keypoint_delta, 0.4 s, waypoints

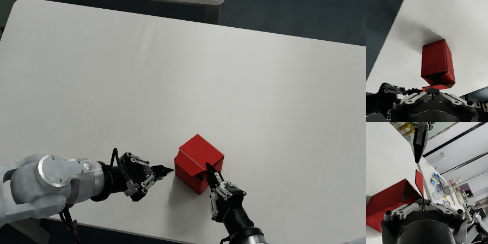R 53 1054 337, -37 27 89, 35 -85 40, 2. L -25 1026 318, 70 64 31, -40 -1 92, 0. Camera 1204, 0 92 38, 100 0 0

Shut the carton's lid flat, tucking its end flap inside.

R500500500501496502498504499 L529516519500500499500500499
